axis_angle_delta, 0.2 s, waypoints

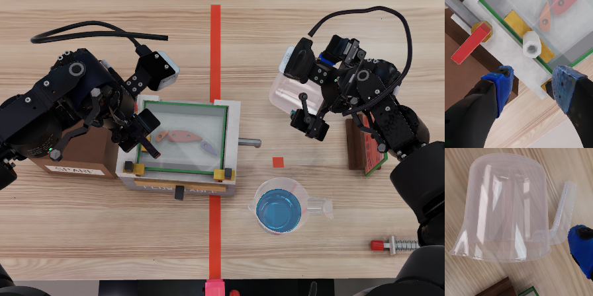R 394 -162 98, 38 28 -88, 86 -45 23, 90. L 300 114 183, 11 -13 -99, -76 -65 0, 30. Camera 44 -13 896, 29 0 -96, -1 -100 0

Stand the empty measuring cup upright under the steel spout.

right position: 0.4 -0.1 -0.5; rotation: -0.98 -0.17 0.05 0.6; gripper: 9.1
left position: 0.0 0.0 0.0; gripper: 3.1
